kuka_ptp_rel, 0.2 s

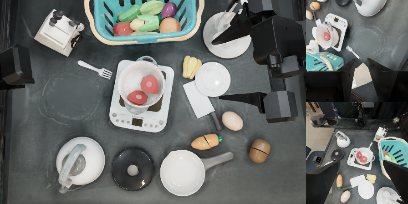R joints -1 72 83 -51 -1 0, -14 -109 311, -4 76 -65, 100 4 -2, 86. L joints 5 50 57 -72 0 83, 11 270 183, 2 -42 -91, -17 89 -42, 25. Camera -110 9 706, 12 -1 -99, -6 -100 0

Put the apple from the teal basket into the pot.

R: PTP_REL {A1 -1.92, A2 4.81, A3 3.43, A4 -0.66, A5 -0.16, A6 2.84}
